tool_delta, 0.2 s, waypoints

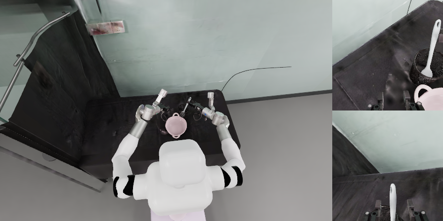R 176 1125 785, -65 24 72, 71 53 46, 43. L -21 1100 736, 43 64 63, 83 0 -56, 34. Camera 1271, -1 84 53, 100 1 0

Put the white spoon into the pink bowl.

R500499511500500500499 L500500500500500500499
